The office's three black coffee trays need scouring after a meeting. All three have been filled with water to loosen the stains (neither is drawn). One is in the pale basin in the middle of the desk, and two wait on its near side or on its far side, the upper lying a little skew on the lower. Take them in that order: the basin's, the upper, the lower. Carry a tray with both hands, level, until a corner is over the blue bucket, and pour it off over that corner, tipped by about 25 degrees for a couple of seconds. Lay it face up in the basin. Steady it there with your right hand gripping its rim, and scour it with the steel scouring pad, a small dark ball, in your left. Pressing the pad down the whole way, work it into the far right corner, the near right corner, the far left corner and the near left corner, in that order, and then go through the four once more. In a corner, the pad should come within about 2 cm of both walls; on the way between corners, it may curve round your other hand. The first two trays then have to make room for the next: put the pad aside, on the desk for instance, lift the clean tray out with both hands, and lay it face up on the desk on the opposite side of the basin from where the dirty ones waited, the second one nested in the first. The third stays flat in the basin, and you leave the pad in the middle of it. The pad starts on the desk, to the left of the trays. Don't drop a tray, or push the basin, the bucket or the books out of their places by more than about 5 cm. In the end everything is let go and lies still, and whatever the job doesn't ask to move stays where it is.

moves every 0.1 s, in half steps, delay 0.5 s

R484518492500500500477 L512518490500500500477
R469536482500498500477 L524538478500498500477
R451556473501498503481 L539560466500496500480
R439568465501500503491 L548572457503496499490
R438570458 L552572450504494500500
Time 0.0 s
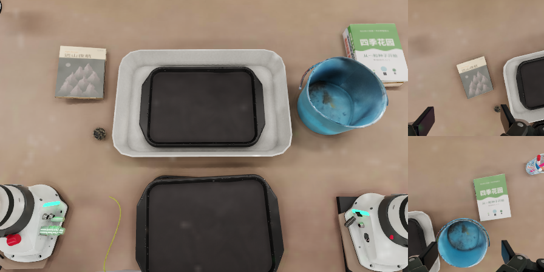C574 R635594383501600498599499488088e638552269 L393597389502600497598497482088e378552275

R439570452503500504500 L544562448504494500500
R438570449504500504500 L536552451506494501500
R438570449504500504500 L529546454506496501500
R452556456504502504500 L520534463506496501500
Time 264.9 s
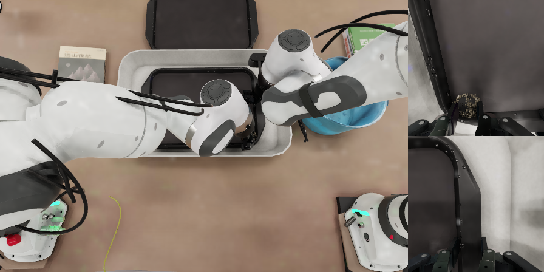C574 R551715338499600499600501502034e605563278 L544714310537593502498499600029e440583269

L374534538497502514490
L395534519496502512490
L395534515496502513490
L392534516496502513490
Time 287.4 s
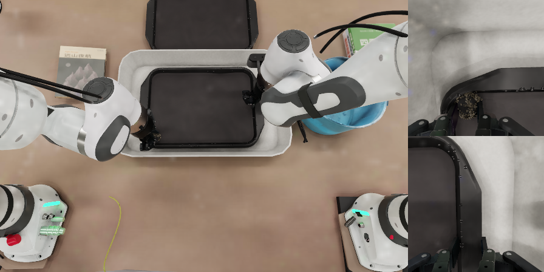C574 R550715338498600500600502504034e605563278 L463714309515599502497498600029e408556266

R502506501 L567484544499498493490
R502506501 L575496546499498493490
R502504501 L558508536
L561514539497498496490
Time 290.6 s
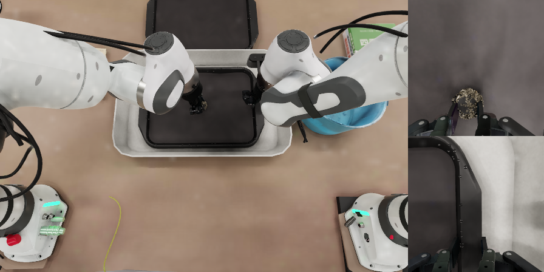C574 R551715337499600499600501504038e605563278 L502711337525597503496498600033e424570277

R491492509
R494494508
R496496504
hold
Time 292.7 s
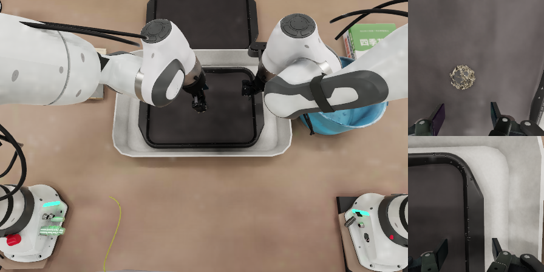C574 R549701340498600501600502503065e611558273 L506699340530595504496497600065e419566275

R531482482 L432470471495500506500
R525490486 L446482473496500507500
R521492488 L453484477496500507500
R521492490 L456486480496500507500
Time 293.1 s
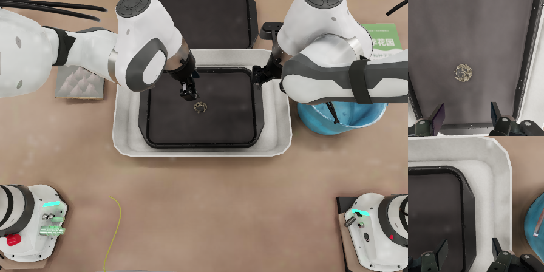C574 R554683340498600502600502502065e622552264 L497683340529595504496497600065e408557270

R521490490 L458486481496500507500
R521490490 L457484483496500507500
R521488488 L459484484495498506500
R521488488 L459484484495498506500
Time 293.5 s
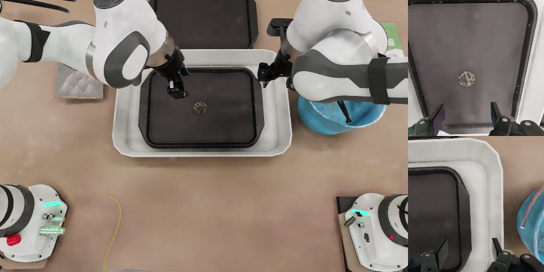C574 R557679339498600502600502501065e626551261 L490678339529595504496497600065e401553267

R519490489 L463488484495498506500
R517494488496496498500 L468492484496498507500
R516496490496496498500 L470494483496498507500
R514498489496496498500 L472496484496498507500
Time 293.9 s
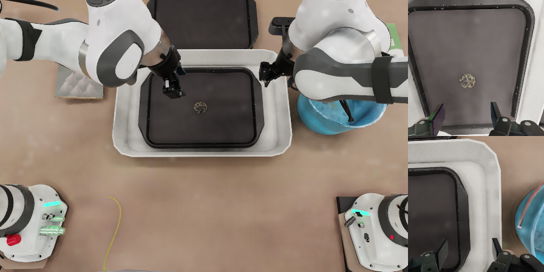C574 R558678339498600502600502501065e627550260 L488676339529596504497497600065e399552266

R513500491496496498500 L474498485497498505500
R511498492 L476498486497500505500
R507498495 L479496488
R503498495 L487496491
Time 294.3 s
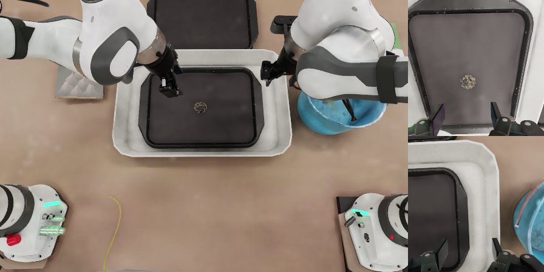C574 R559677339498600502600502501065e628550259 L486675338529596503496498600065e397552265

L494496495
R497500496
R496502498 L504502497
L504504500
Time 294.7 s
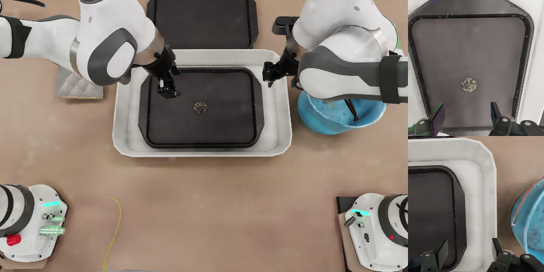C574 R560677338499600501600501502065e628550259 L484675338528596503496498600065e396551264

L504502502
L503502504
L502502505
L502502505
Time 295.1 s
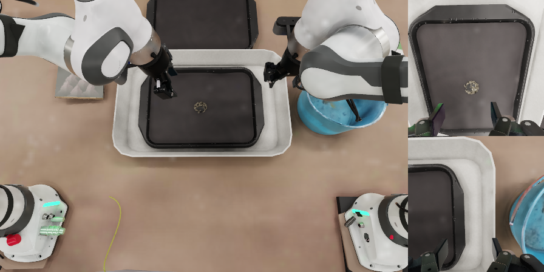C574 R561677338499600500600501503065e629550258 L482674336527596502496499600065e394551264

L503502504
L503502504
L503502504
L503502504
L503502504
L503502504
L503502504
L503502504
L503502504
L504500504
L504500504
L504498504
L504498502
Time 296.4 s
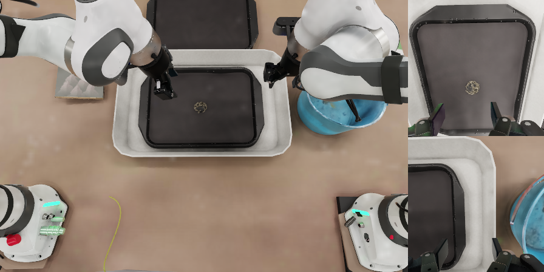C574 R561677338499600500600501502065e629550258 L482674336527596502496499600065e394551264

hold
hold
hold
hold
hold
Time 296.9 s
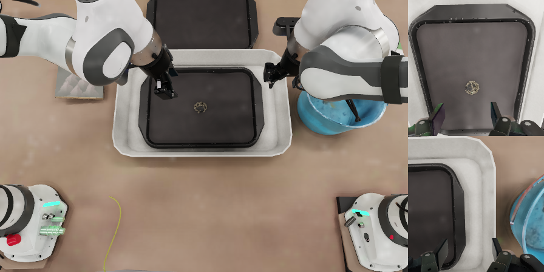C574 R561677338499600500600501502065e629550258 L483675336527596502496499600065e394551264

hold
hold
hold
hold
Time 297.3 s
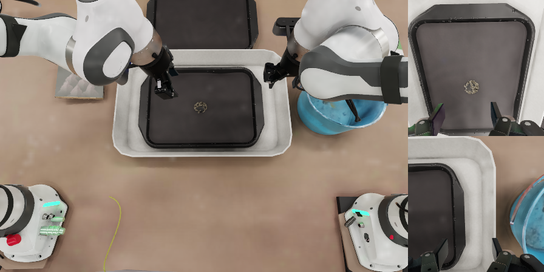C574 R561677338499600500600501502065e629550258 L483674337527596502496499600065e394551264

hold
hold
hold
hold
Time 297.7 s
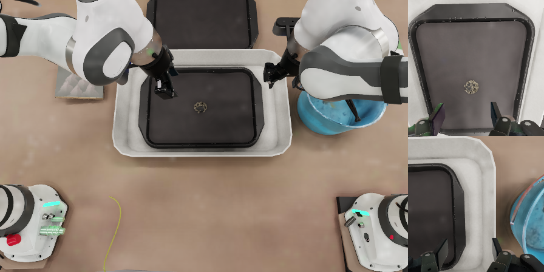C574 R561677338499600500600501502065e629550258 L483674337527596502496499600065e394551264

done
